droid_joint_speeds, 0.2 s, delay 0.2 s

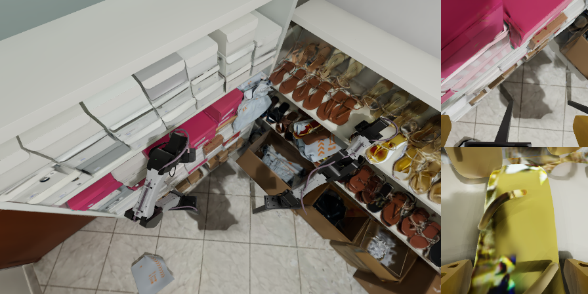R joints -52 124 111 -19 5 2, 373 -810 382, 46 -71 -53, -84 -55 1, 70. L joints -25 65 92 -91 -12 -22, 200 253 480, 48 2 -88, 0 -100 -2, 94. Camera -121 64 1276, 41 0 -91, -1 -100 0

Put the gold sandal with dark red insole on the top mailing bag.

[0.01, -0.54, -0.67, 0.08, 0.00, -0.01, 0.69, 0.00, 0.00, 0.00, 0.00, 0.00, 0.00, 0.00]
